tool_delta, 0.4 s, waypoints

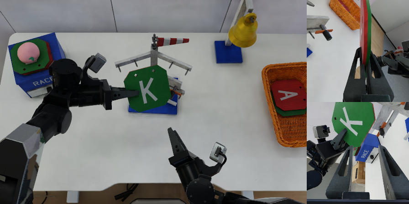R 52 776 215, -34 9 94, 35 93 4, 36. L -52 758 324, 97 20 15, 25 -72 -64, 6. Camera 1035, 0 93 36, 100 0 0

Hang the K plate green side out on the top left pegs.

R510525491490493480501 L488468482512506556495
